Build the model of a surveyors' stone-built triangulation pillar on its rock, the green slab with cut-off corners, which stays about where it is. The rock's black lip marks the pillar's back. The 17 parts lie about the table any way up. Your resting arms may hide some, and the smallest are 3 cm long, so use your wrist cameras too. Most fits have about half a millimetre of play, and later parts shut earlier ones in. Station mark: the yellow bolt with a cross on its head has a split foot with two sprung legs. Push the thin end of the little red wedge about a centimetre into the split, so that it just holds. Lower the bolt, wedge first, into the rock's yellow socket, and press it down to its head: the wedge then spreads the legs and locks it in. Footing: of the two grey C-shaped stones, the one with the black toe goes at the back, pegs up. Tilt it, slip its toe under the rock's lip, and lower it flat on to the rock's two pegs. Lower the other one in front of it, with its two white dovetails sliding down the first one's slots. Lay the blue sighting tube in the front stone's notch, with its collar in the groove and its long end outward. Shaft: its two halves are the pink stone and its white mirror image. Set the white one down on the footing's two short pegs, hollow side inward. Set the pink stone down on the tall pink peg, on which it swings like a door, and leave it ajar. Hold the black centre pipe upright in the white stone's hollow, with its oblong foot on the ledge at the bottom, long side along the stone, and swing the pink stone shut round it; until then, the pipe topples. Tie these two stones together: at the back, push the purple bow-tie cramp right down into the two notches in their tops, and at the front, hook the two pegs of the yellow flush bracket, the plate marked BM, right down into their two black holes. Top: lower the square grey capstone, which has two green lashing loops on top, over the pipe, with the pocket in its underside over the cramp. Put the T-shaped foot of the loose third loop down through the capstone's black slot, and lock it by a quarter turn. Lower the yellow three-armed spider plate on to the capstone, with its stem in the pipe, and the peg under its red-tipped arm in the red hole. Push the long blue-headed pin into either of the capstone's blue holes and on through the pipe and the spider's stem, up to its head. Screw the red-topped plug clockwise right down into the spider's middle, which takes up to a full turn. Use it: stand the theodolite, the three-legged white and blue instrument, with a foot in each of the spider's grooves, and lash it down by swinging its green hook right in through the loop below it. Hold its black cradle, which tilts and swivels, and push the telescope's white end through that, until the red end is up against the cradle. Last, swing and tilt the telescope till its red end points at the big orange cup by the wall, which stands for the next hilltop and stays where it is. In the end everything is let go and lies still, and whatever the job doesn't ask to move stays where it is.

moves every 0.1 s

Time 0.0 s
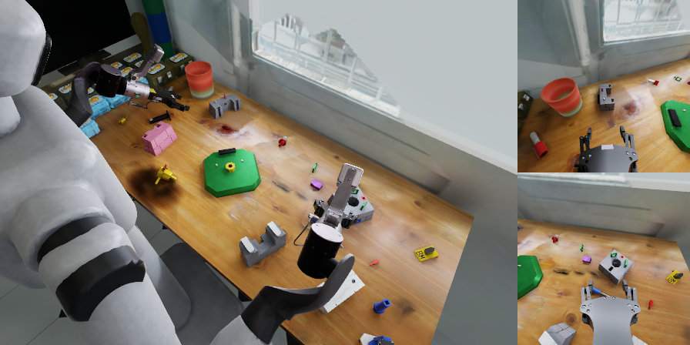C551 R552657345537560571589500453071e476638242 L431660460567560543553501415070e338643372

R502500498498495498460 L485499498501495500466
R504500496495491495460 L470497495501490499466
R505502494494490495460 L466498494501489499477
R504502494494490495478 L466500494501488499494
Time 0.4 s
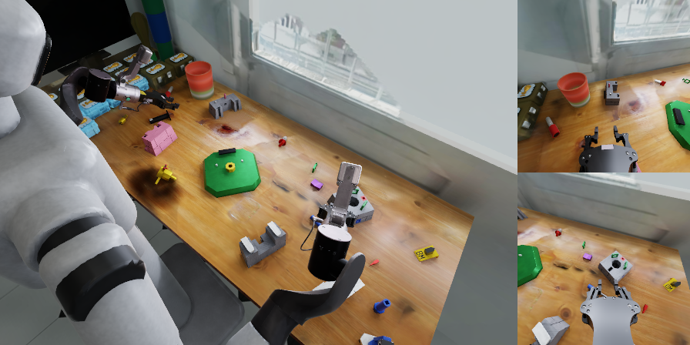C551 R553656344532562572593493465025e481632238 L420659458562559552563502422038e337644362

R506503493493490494490 L464502494501488499500
R505502494494490495500 L466503493501489498500
R504503494494490495500 L465504494501488499500
R505503494494489495500 L463505493501488499500
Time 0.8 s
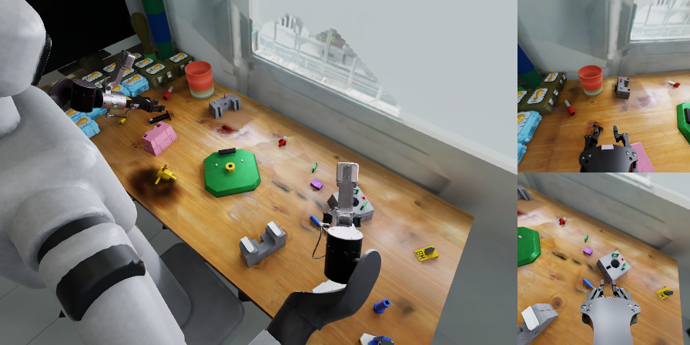C551 R555657342526565571596483480020e488625234 L407660456554557562575501434037e337643347

R505503494494490495500 L466505494502489499500e498493465
R506502494494490495500 L465508494501488499500
R505502495494489495500 L464509493501488499500
R506502494494490495500 L466508493501489499500
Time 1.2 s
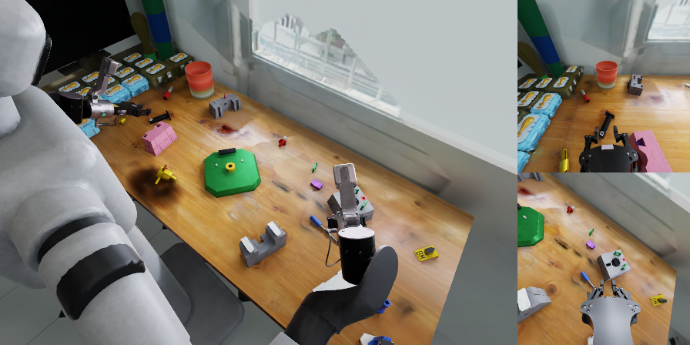C551 R557657340520569569597475496020e493617232 L393663454544554571584501446037e337640334

R505502494494490495500 L466509493501489499500
R505502494494490494500 L465511494501488499500e497486473
R506502495495490495500 L466511494501489499500e492484478
R505503495495490495500 L466513493501490500500
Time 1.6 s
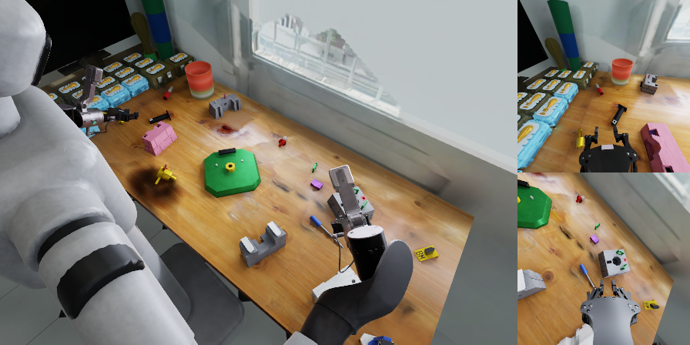C551 R558658338516573567594468513020e498611232 L381666452534552579591501460037e337636323

R507502494494490494500 L464516493500488500500
R505502494494490495500 L467516493500489500500e495486483
R506501495494490495500 L468516493501489499500e490484487
R506502495494490495500 L468520492500490500500
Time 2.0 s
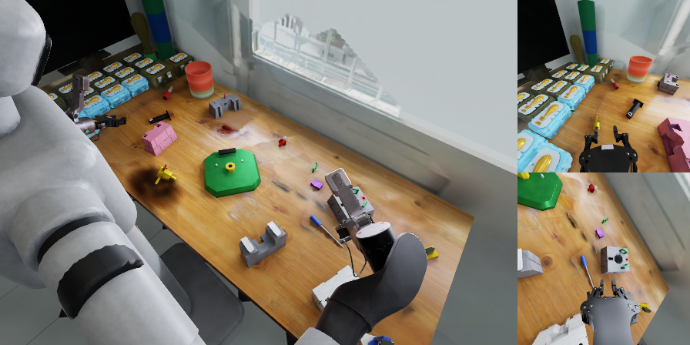C551 R560659336511577563588463529020e502606233 L367671449522550584597500474037e336631317

R506501495495490495500 L470520492500491500500
R507502494494488494500 L482512496500494499500e490490497
R508502493493486492500 L492505498e481489504
R509502493492485492500 L500502499
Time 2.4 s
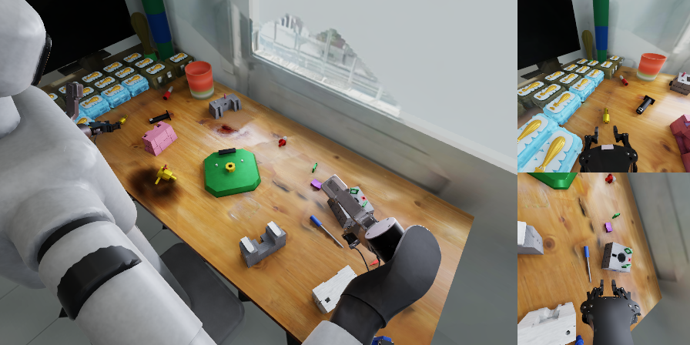C551 R562661333508582557577459549020e505604235 L361675448516550585598499482037e333628315

R509502493492485492500
R509501494493485492500 Le483491507
R508502494493485493500 Le478488509
R508503494492486493500 L500502499
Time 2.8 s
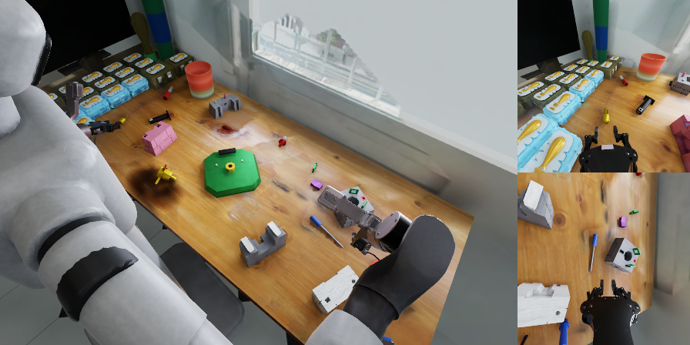C551 R565662330505587549558458569020e508603239 L361675448516550585598499481037e328625317

R508502495493486492500e509493509
R507502495493485492500e509491508
R509503492492485492500 Le485491507
R509503494492485493500 Le483489509
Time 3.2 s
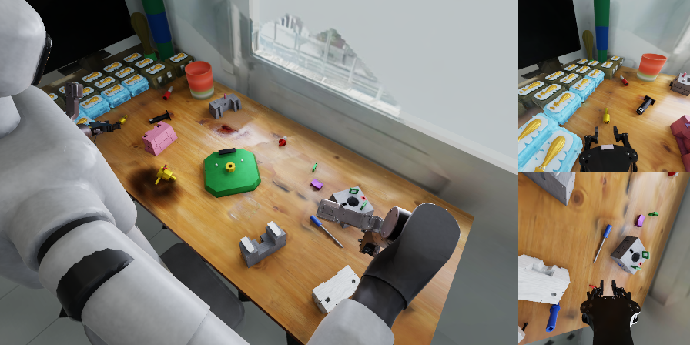C551 R568664327505592540536461585020e511602242 L361675448516549585598499482037e325623319

R508503495493485493500
R508503495493485492500e507493507
R507504494492485492500e507491506
R508503493492485492500 Le492494505
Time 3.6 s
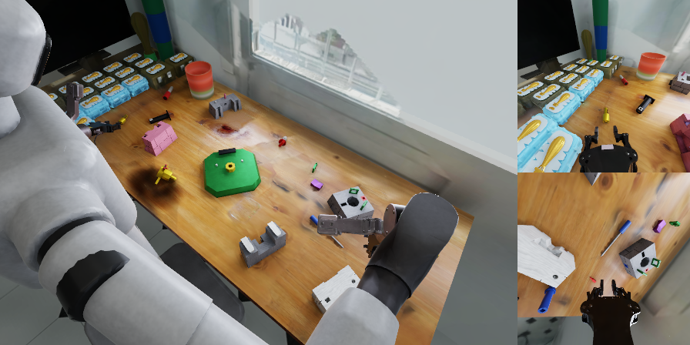C551 R571666325508595531512469594020e513601245 L361675448516550585598499482037e323622320

R508503493493485493500 Le490493506
R507505494493485493500
R508505494492485492500
R507505495492485493500e504494504
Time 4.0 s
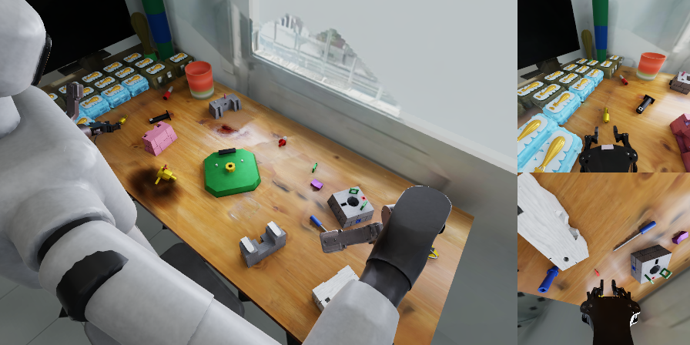C551 R574668322513597522487480597020e514601247 L361675448516550585598500481037e320620321

R506506495493485493500e504492503
R508504493493486493500
R506504494494488494500 Le494496504
R504504498496490495500 Le494495504
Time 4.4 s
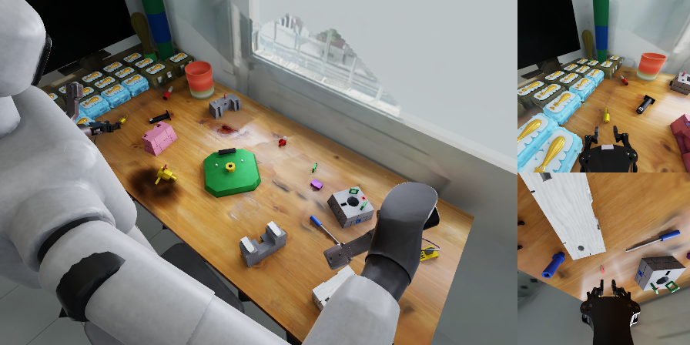C551 R577669319519597516468491594020e515599248 L361675448516550585598499482037e319620322

R502505497496491496500
R502505497495491496500
R502505497495491496500
R501504499497493498500e502493500
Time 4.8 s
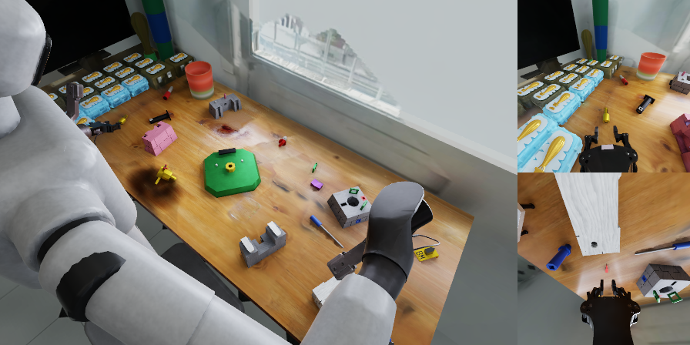C551 R579671318523597513456499590020e515599249 L361675448516550585598500481037e319619322

R499503500499497499500e502493500
R502499498
hold
hold
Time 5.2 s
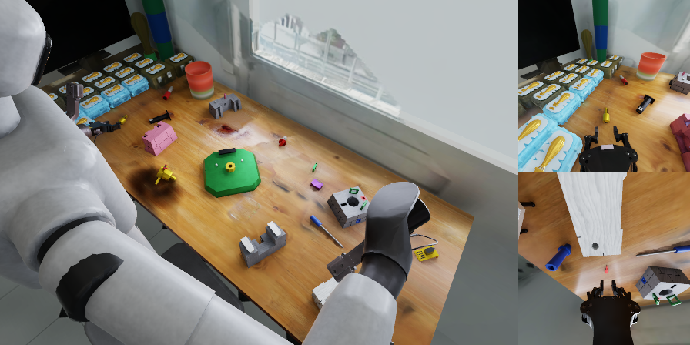C551 R579671318523596512455500589020e516598248 L361675448516550585598500481037e319619323

hold
L501501502500502501500
L502502505500504501500
L502502506500504500500
L501501507500503500500
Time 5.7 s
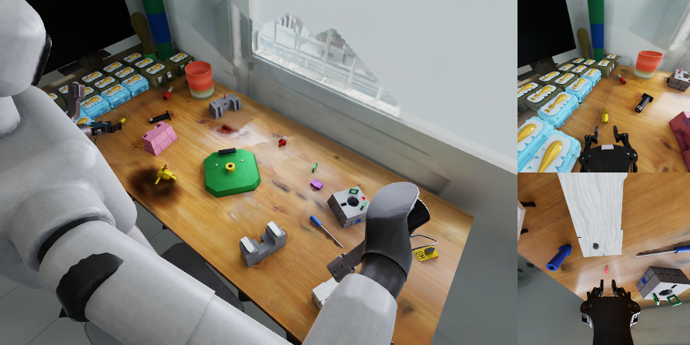C551 R579671318523596512455500589020e516598248 L362677449520550584597500477037e317619325

L501500506500503500500
L501501507
L501503507
L501502506
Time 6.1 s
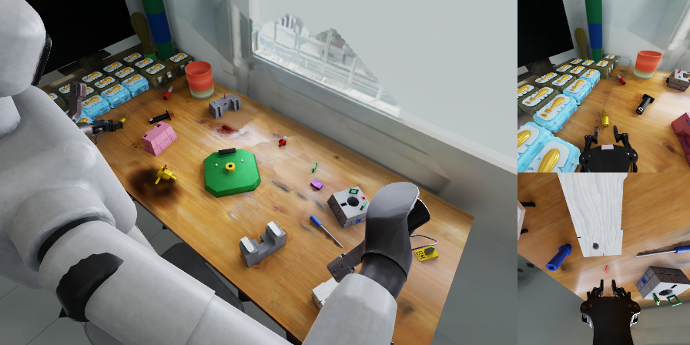C551 R579671318523596512455500589020e516598248 L363677452522550584597500475037e317620327

L502502505
L502503506
L502503505
L502503505
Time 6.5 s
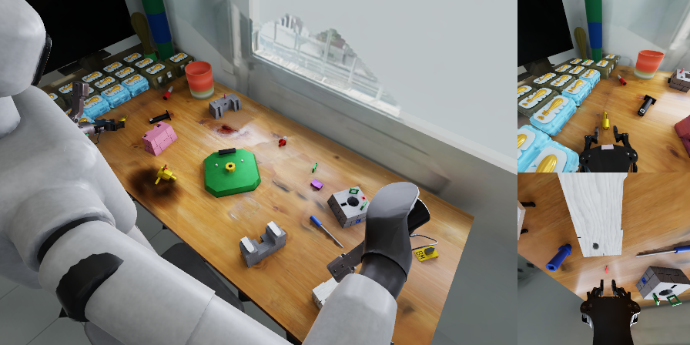C551 R579671318523596512455500589020e516598248 L363678454522550584597500475037e317621329

L502504506
L502503505
L502503505
L502503506
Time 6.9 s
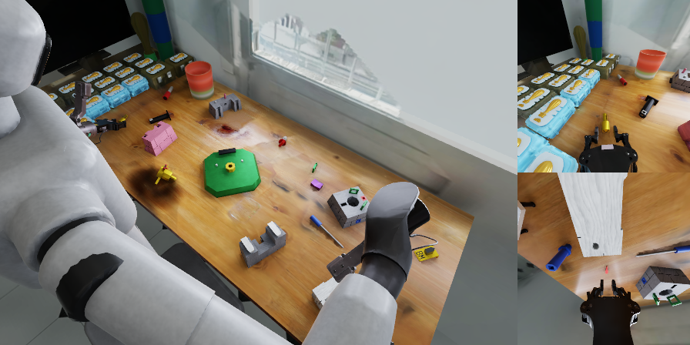C551 R579671318523596512455500589020e516598248 L364680456522550584597500475037e317623331

L502503505
L502503505
L502503506
L502503505
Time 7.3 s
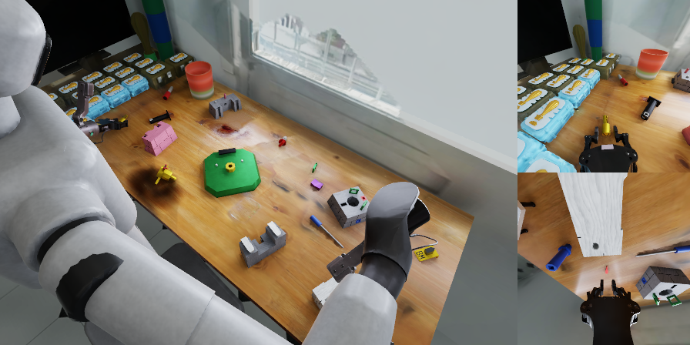C551 R579671318523596512455500589020e516598248 L364681458522550584597500475037e317624333

L501502503
L501502501
L500502500
L500503500
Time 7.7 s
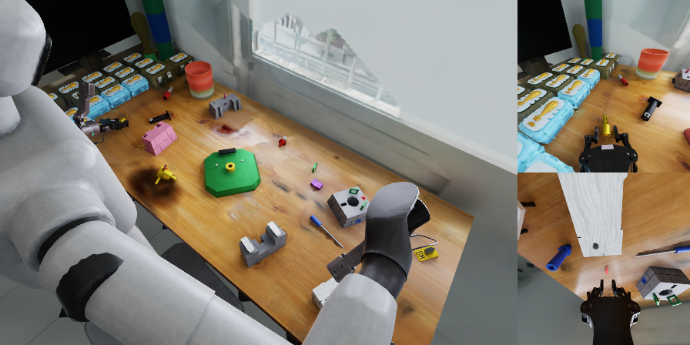C551 R579671318523596512455500589020e516598248 L364681458522550584597500475037e318625334

L500503500
L500500500
hold
hold
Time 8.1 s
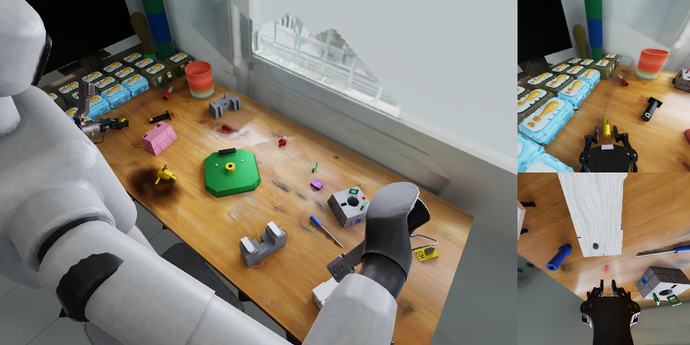C551 R579671318523596512455500589020e516598248 L364681459522550584597500475037e318625334

hold
hold
hold
L500500499500500500463
L500500499500499500463
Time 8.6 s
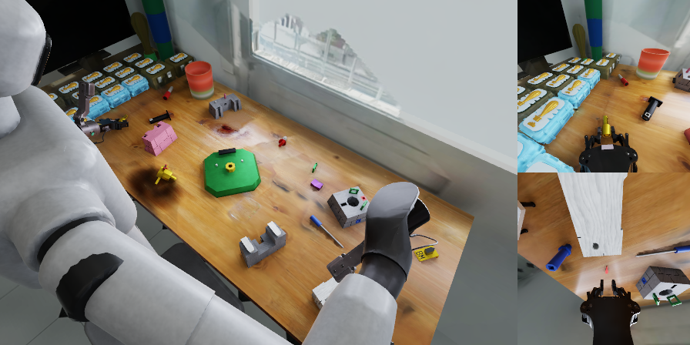C551 R579671318523596512455500589020e516598248 L364681458521550584597500475022e318625334

L501500499501499500475
L501500500501500500481
L501500500500500499481
L501500500500500499481
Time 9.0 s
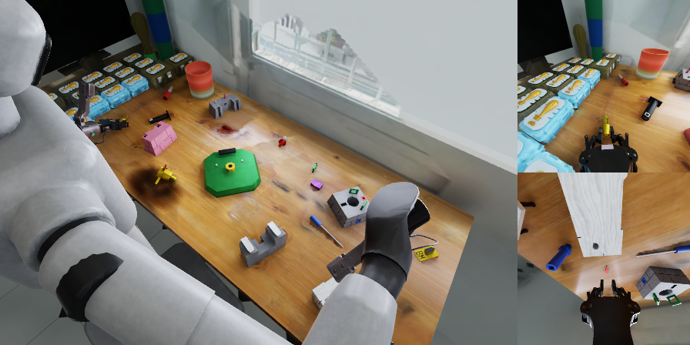C551 R579671318523596512455500589020e516598248 L364681458521550584597500475020e318625333

hold
hold
L499488499
L499476498
L499467498
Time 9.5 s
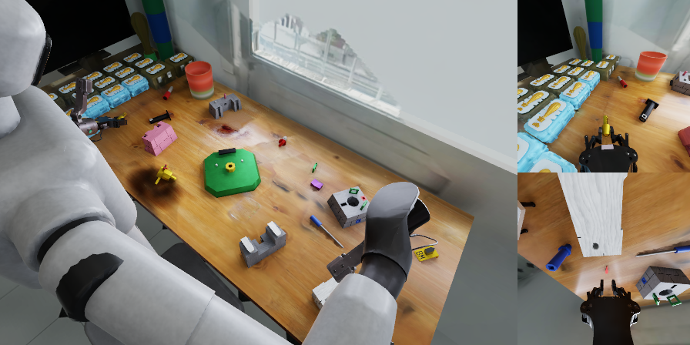C551 R579671318523596512455500589020e516598248 L364676457522551583597499475020e317623332

L499467498
L499479499
L499491501
L499498501
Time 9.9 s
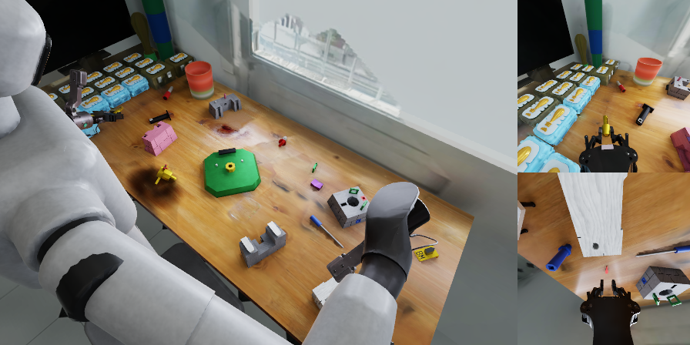C551 R579671318523596512455500589020e516598248 L364670457522550584597500475020e316621331

L499498501
L499498501
L499498501
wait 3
R500503500
R500506500
R500508500499501501500
R500507500
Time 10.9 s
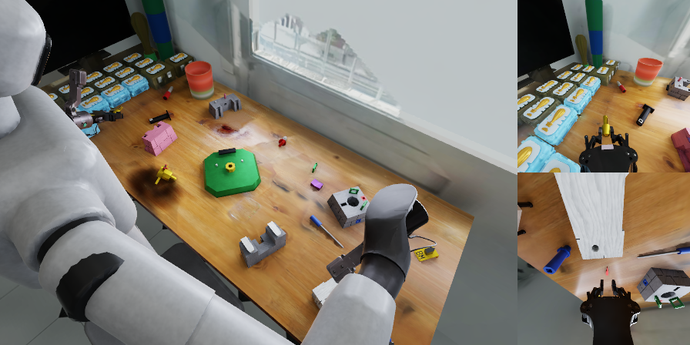C551 R579673318523597512455500589020e516599249 L364670457522550584597500475020e316621331

R500506501
R501506500e502496501
R501506501e502495501
R503505499
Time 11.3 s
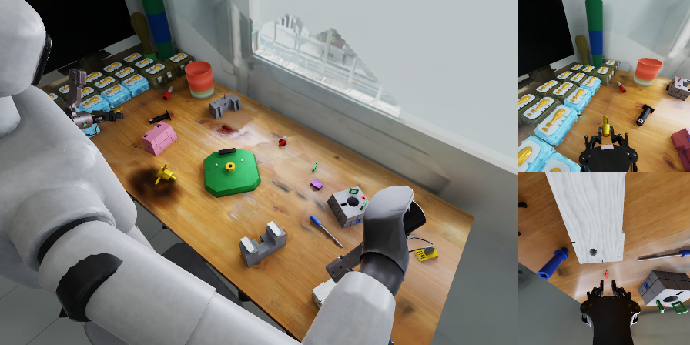C551 R579676318523597511455500589020e516598250 L364670457522550584597500475020e316621331

R503506500
R501506501
R501507501
R501507501
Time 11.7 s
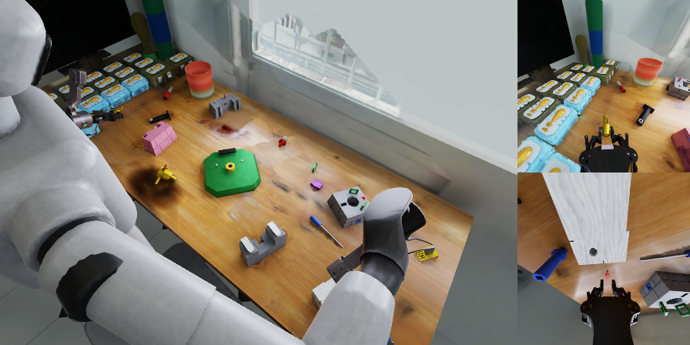C551 R580678318523597511455500589020e517599251 L364670457522550584597500475020e316621331

R501507500
R501507501
R501508501e502497502
R500507501e502496502
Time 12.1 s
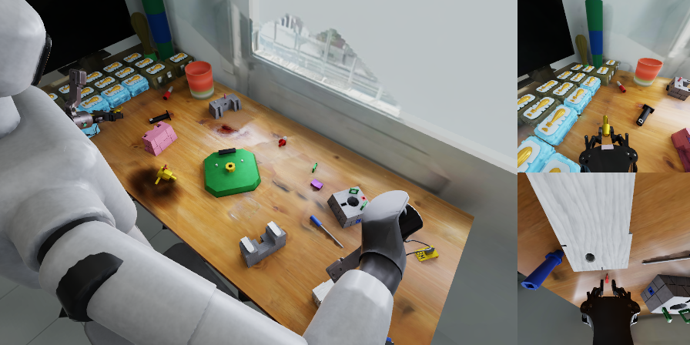C551 R580681319523597511455500589020e517599252 L364670457522550584597500475020e316621331

R502504500
R503505500
R502506501
R500504501
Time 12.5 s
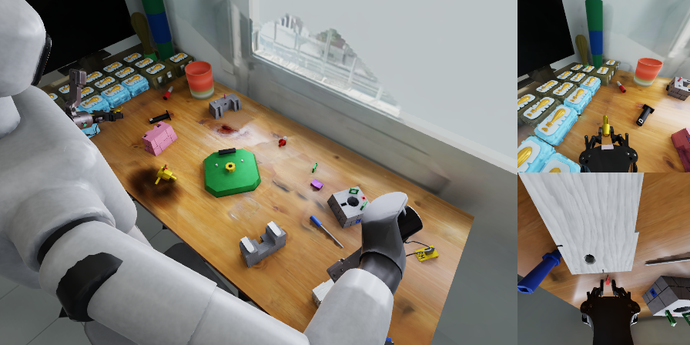C551 R581682319523597511455500589020e517599253 L364670457522550584597500475020e316621331

R500503500
R500503500
R500504500
R499504500
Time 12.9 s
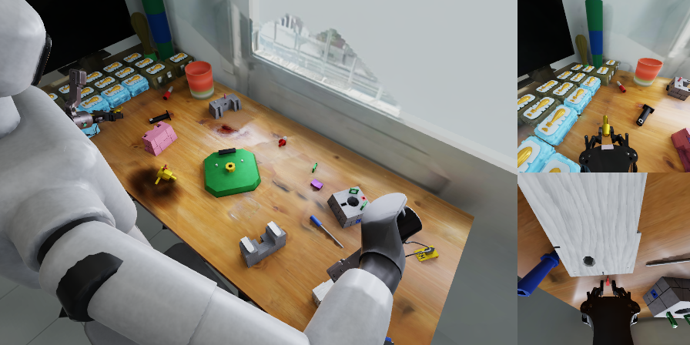C551 R581683319523597511455500589020e517599253 L364670457522550584597500475020e316621331

R499503500e502494500
R500500500
hold
hold
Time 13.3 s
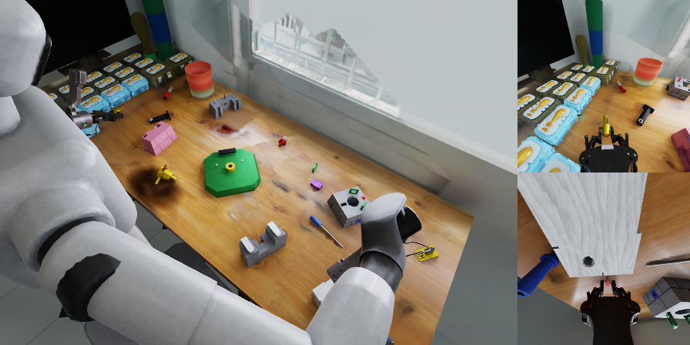C551 R581683319523597511455500589019e518598253 L364670457522550584597500475020e316621331

hold
R499502500501501500490
R499503499501501500490
R499502499500500500493
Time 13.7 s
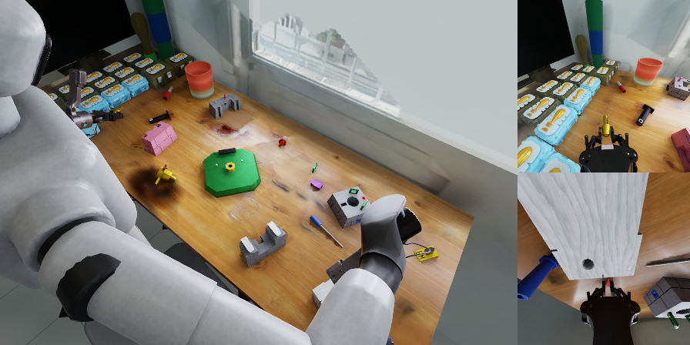C551 R581684319523596512456500590010e518598253 L364670457522550584597500475020e316621331

hold
hold
hold
R499501500500500500490
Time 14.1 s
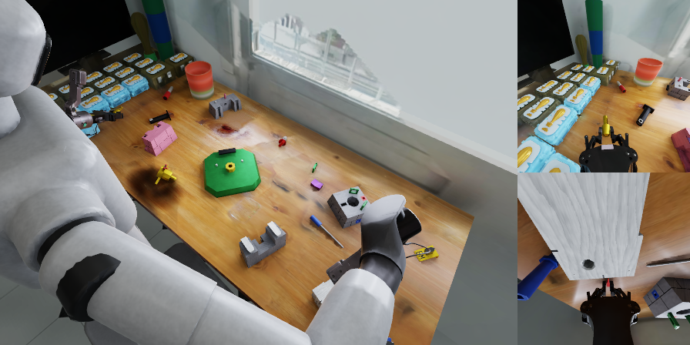C551 R581684318523596512456500590008e518598253 L364670457522550584597500475020e316621331

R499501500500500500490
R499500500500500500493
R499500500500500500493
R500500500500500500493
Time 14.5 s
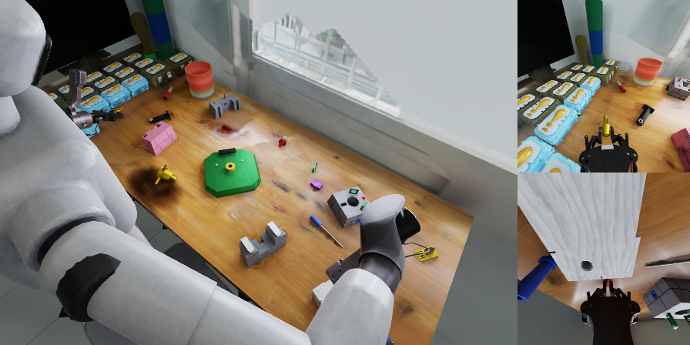C551 R581684319523596512456499590007e518597253 L364670457522550584597500475020e316621331

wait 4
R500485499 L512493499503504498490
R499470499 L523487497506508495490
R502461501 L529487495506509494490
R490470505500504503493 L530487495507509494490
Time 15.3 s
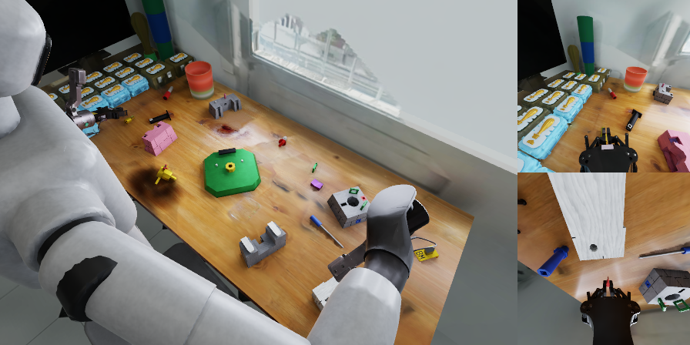C551 R579674318522597511457500590007e518595251 L372664456533540585594496466001e316621330

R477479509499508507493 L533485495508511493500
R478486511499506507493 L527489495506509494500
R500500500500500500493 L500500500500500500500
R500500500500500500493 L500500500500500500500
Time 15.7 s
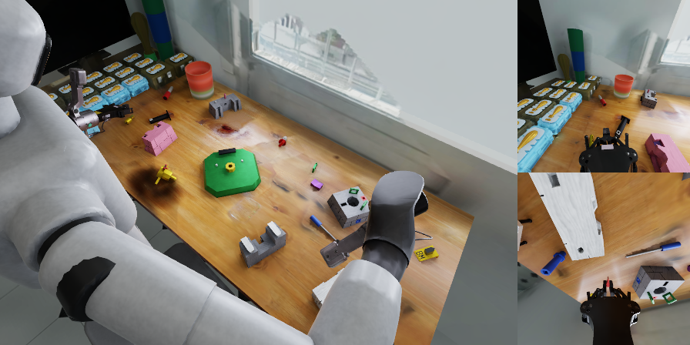C551 R574671320517598509463498593007e518594251 L379660455541533585591493459000e316621330

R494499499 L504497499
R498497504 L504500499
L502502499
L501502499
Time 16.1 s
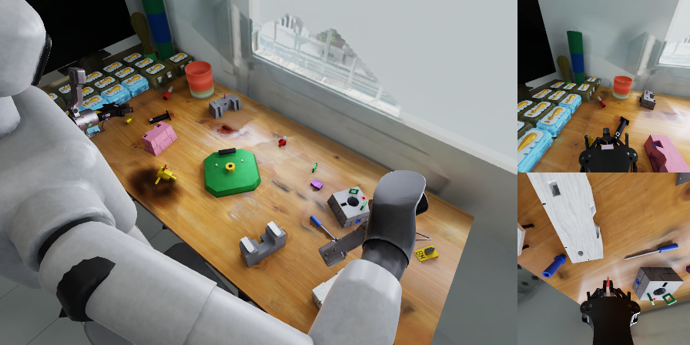C551 R573670320515598508463498593007e518594251 L380659455542532585590493458000e316620330

L501502499
L501502499
L491512494496498503537
L481522489493496506537
L477525487492495507529
L485515492495497504510
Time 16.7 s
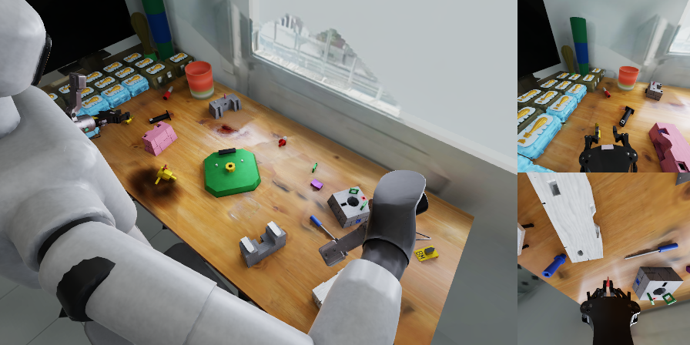C551 R573670320515598508463498593007e518594252 L374666452535541584593496463035e315618328

L490513495496497503500
L490514495496497503500
L491515494496498503500
L491515495497498502500
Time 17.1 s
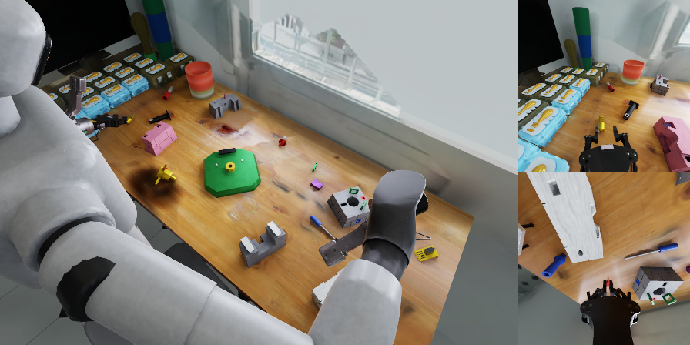C551 R573670320515598508463498593007e518594252 L370670450531546583594498466036e315618327

L493513496497499502500
L494510496497499502500
L495509497
L495508497498499501500
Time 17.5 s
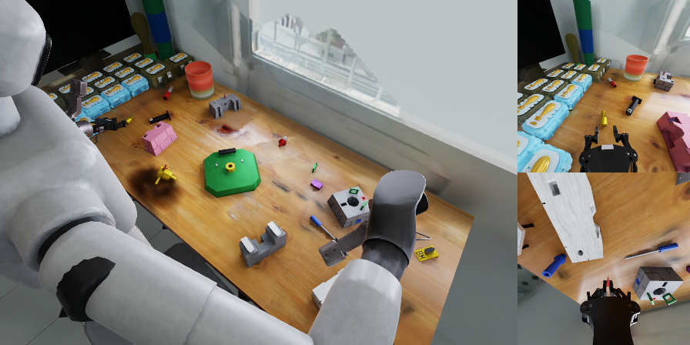C551 R573670320515598508464498593007e518594252 L368674449529548583595499467036e315618326

L496509497
L496509497498499502500
L497507497
L499504498
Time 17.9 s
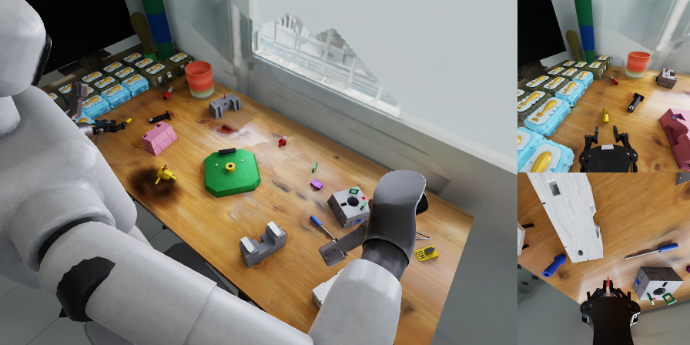C551 R573670320515598508464498593007e518594252 L367675449528550582595500468036e315618326

L499502499
L499502499
L500502499
L500502499
L499502499
L499502499
L500502499
L500502499
L500502499
L499502499
L499502499
L500502499
L500502499
L500502499
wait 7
L500501503
L501502505500499499500
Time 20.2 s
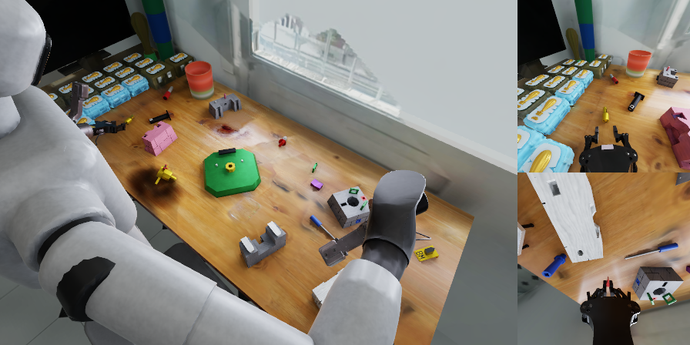C551 R573670320515598508464498593007e518594252 L366677449527551582595500469036e316618327

L503502507
L504501507
L503500506
L503501506
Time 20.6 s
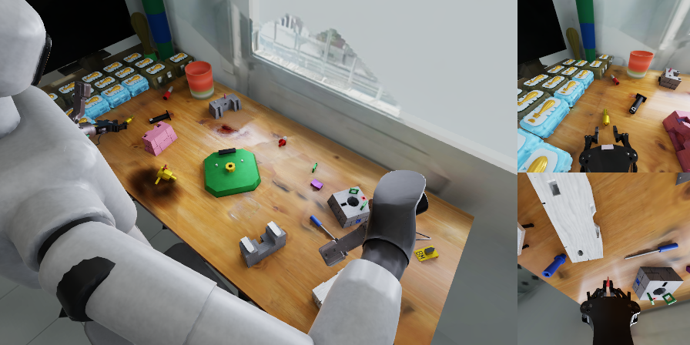C551 R573670320515598508464498593007e518594252 L367677451527550582595499469036e316620329

L503503506
L503502505
L502502505
L503502506
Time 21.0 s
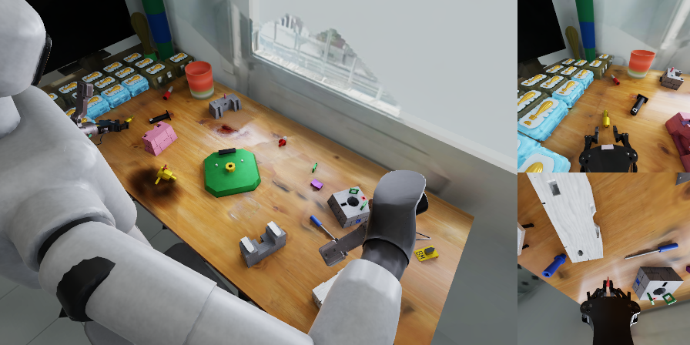C551 R573670320515598508464498593007e518594252 L368679453527550582595499469036e316622330

L503502506
L503501506
L502502506
L502502505
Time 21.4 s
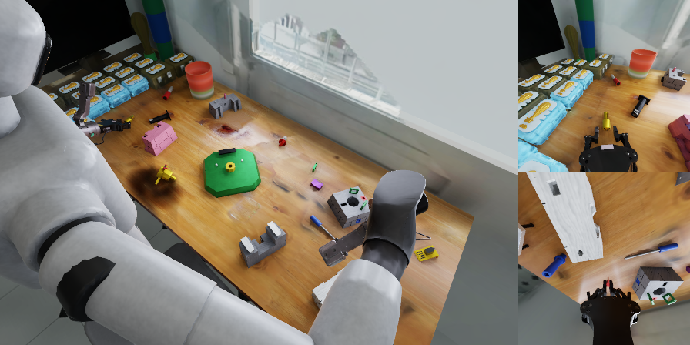C551 R573670320515598508464498593007e518594252 L369680455527550582595499469036e317623332

L502502505
L503502506
L503501506
L503501506
